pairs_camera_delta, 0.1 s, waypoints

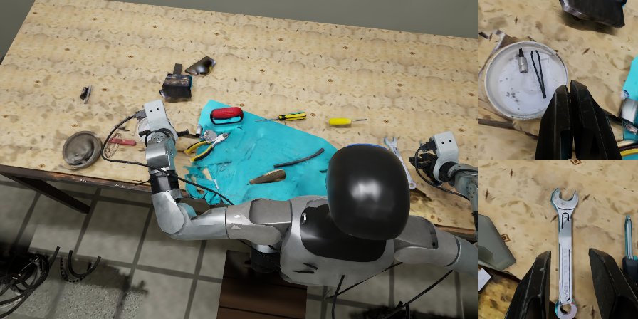R 484 -5 846, -16 -31 94, 97 -21 10, 27. L -209 -101 886, -15 -42 89, 96 -27 4, 0. Camera 860, 0 -38 -92

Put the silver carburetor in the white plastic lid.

R: position x=+0 y=+0 z=+0 rotation rx=+0.0 ry=-0.5 rz=-0.2 grip=+1 | L: position x=+6 y=+1 z=+1 rotation rx=+0.0 ry=-0.1 rz=-0.2 grip=+40
